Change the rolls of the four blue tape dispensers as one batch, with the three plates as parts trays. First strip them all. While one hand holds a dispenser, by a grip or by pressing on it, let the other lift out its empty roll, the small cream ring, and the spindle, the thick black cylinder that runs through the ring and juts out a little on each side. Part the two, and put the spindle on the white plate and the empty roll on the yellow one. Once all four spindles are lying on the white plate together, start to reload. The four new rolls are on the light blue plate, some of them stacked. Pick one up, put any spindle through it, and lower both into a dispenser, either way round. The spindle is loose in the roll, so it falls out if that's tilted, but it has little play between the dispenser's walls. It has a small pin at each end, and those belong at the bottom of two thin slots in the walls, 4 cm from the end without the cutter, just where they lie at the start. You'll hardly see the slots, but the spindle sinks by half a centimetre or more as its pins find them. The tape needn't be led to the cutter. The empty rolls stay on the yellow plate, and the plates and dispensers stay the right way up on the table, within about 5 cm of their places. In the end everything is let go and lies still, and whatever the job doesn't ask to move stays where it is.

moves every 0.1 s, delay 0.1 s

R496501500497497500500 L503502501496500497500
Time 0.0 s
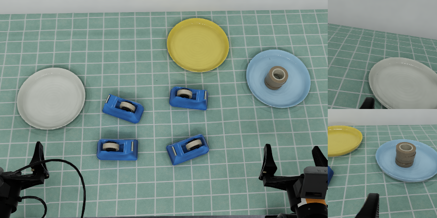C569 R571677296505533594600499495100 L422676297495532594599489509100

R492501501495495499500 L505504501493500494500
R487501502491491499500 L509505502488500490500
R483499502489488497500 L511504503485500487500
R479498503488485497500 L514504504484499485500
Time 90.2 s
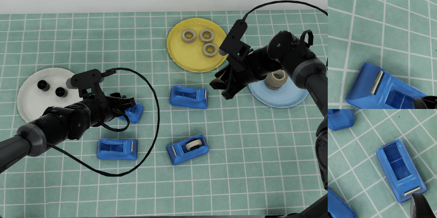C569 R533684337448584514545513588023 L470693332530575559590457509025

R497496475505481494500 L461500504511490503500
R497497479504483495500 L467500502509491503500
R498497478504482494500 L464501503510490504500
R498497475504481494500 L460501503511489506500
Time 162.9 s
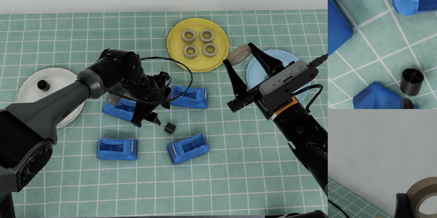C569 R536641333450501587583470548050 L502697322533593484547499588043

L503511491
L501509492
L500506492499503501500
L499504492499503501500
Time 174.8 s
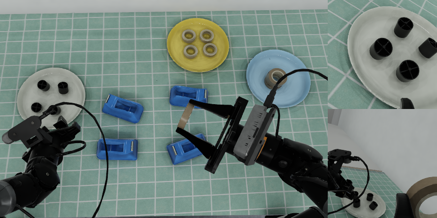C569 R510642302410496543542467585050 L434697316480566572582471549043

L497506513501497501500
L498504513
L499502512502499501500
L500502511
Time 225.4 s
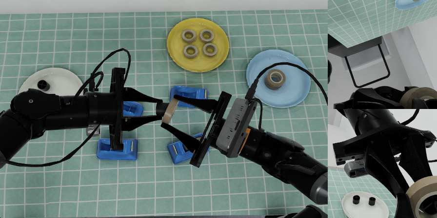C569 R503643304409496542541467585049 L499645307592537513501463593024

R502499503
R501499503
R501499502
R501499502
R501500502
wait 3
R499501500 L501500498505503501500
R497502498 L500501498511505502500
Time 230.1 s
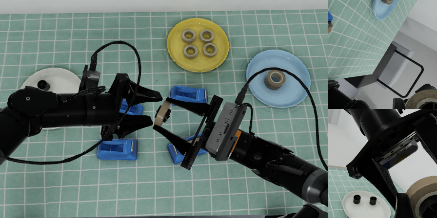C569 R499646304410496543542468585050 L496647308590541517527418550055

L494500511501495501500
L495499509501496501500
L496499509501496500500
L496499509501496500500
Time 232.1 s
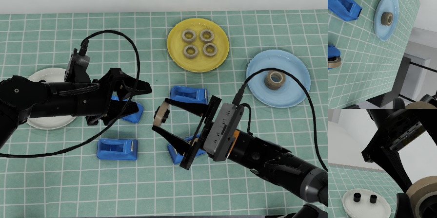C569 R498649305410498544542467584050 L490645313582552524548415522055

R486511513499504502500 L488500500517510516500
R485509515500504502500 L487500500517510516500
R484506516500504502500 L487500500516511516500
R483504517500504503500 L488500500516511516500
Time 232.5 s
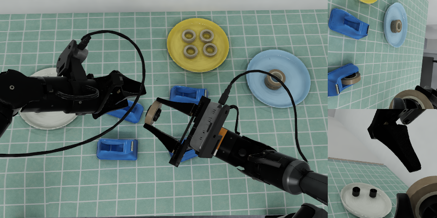C569 R494654308412500547544468584050 L486645314576559526561421503055

R483504517500504503500 L487500500516511517500
R483504517501504502500 L486501501516510517500
R483504517501504502500 L486501501516510517493
R483504517501504502500 L487501500515510517493
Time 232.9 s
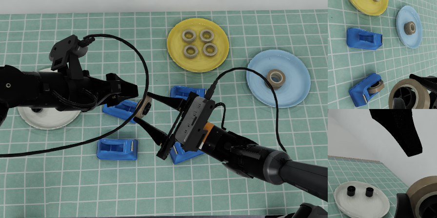C569 R488657313413501550547468582050 L482644314568567530573434483052

R483504517500504502500 L487501500515511518478
R483503517500504502500 L487501500515511518481
R483503517500504502500 L486501500514511518491
R482503517500504502500 L486501501514510519500
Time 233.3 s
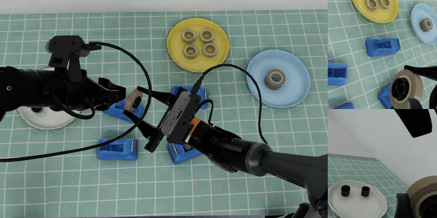C569 R483660318415501553550468580050 L478645315558574534581453465031

R482503517501504502500 L486501501513510519500
R482502517501504502500 L485502502513510519500
R482501517500504502500 L485503502512511519500
R483499516500503502500 L486503502511510518500
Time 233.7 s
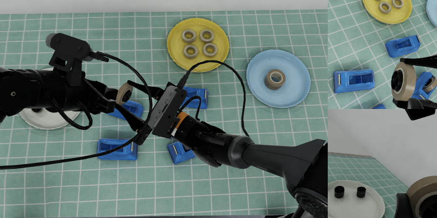C569 R477663322417501556553468579050 L473645315547580539583475451031

R487499512500503502500 L490502502508508514500
R492500507 L492504503507508514500
R496499504 L492506504508509516500
R498499503 L494506503506507513500
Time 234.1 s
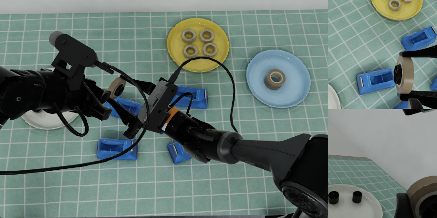C569 R475663325418501558555468577050 L470646316538582542580493441031

R498499502 L497507504503504508500
R498499502 L501508505500501504500
R498499502 L503510506
R498499502 L504510507500499502500
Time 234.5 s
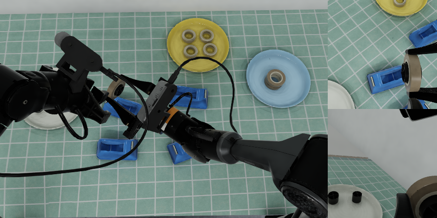C569 R474663325419501558555468577050 L470647317535584543579499438031

R499498501 L504510507
L502508506
L501508504
L500507502
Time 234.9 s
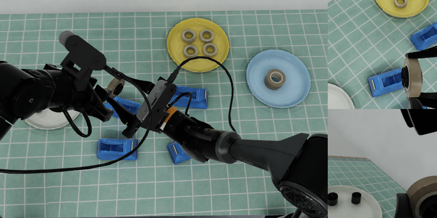C569 R474663325419500558555469577050 L470648318535583544579500438031

L500507502
L500507502
L500507502
L500505501
L500503501
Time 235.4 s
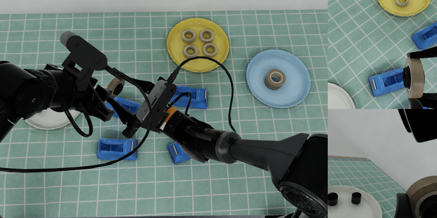C569 R474663325419500558555469577050 L470649318533584544579500439031

hold
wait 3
L503507505499499500500
L505512509499498499500
L505512509
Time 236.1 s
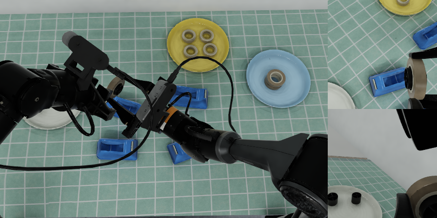C569 R474663325419500558555469577050 L471651320533584543580500439031

L505511508
L505509508
L505509507
L504508506500499500500
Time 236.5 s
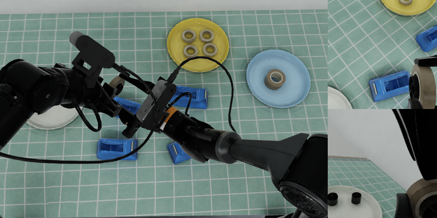C569 R474663325419500558555469577050 L473655322532584543580500440031

L503505503
L503504503
L503505503
L503506504500499499500
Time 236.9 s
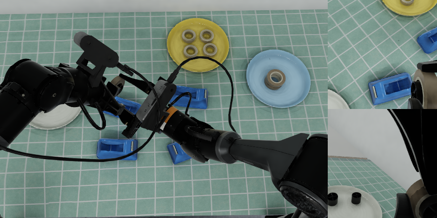C569 R474663325419500558555469577050 L474657324532584543580500441031

L502505503
L501503502
hold
L500500500500499500485
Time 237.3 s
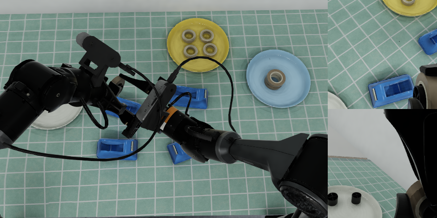C569 R474663325419500558555469577050 L474659324532584544581500441031

L500500500500499500485
L500499500500500500493
hold
hold
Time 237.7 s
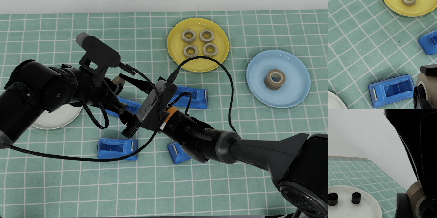C569 R474663325419500558555469577050 L474659324532584544581500442016

hold
L500500500500500500490
L500500500500500500490
L500500500500500500495
L500500500500500500495
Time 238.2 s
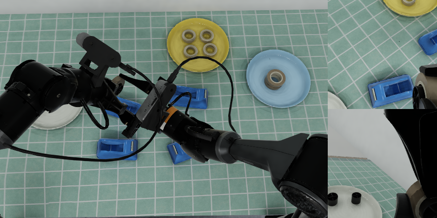C569 R474663325419500558555469577050 L474659324532584544581500442011

L500500500500500500495
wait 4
R500500500500500500523
R500500500500500500523 L500500500
R507500496500500500513
R513500492
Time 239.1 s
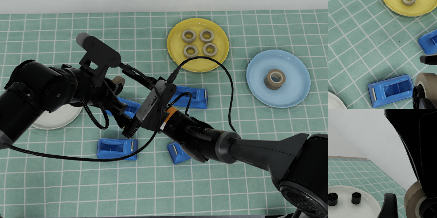C569 R475662325419500558555469577072 L474659324532584544581500442011

R522503488500500497500
R528506486499501494500
R536510491498503489500 L503501502500502500490
R541515498496505484500 L506503503500504500490
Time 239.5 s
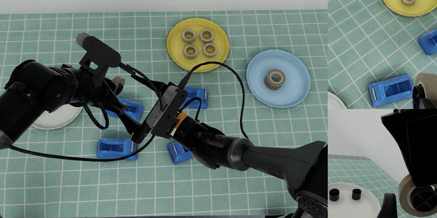C569 R484661321420504560555466576072 L475660324532584543580500441011

R537517502496505484500 L507502503500505499490
R538520505495506483500 L512502505501507498490
R540521507495507482500 L516502507502510498490
R537520506495506483500 L517502508502510498490
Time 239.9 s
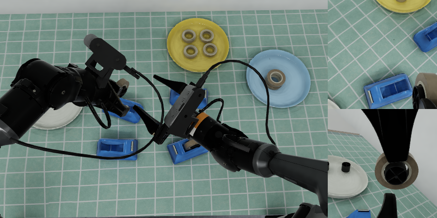C569 R494664323426517565555460574072 L477662325535585540575500434011

R539520507494507483500 L518503509502511498490
R541521509493508482500 L520503509502512498490
R537520508493507484500 L518502509502511498490
R539521508492507484500 L518502508502511498490
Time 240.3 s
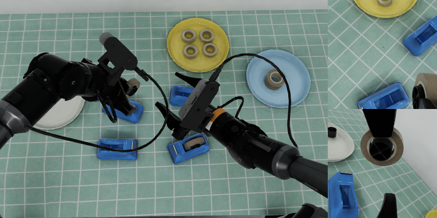C569 R506668326435532569553454571072 L483665327540585535566500425011

R541520510491508484500 L520503508502512498490
R537518509492507485500 L518502508502511498490
R536516510492507485500 L518502508502511498490
R538515511491507485500 L519503508501512498490
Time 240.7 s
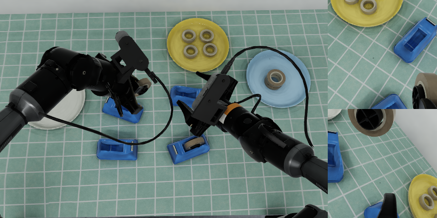C569 R518673329447547571552453571072 L488667329545584530555500417011

R534513510492507487500 L517502507501511498490
R536514510490508488500 L518503505500512498490
R539516511488508486500 L520504504500513498490
R534514510489506488500 L518503503500511499490
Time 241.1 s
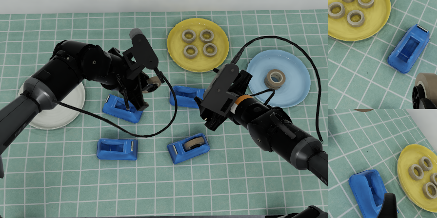C569 R529676333461560570553452570072 L494670332550583524543500410011

R535517510487506487500 L518504503500512499490
R538520511485506487500 L519505504500513499490
R532518508486507490500 L517503502500512499490
R534518508485506490500 L519504502500513499490
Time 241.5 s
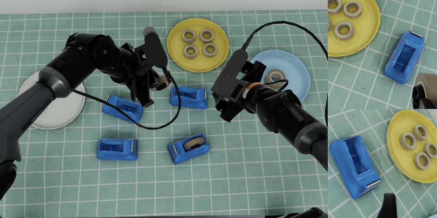C569 R540679338474572564551454573072 L499673334552583518531501405011

R537519509483507490500 L521505502499514498490
R533517508485505491500 L518503501499512498490
R534518507484505492500 L518504500499513498490
R537519508482506492500 L520505501500514499490
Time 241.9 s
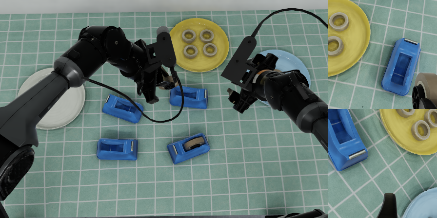C569 R550683342484583554552460576072 L504676336555583511519500402011

R532517506484505493500 L518503500500512499490
R533518506482506494500 L518505500499513499490
R537519507481505494500 L519505500499514498490
R533517506483505495500 L517504499499512498490
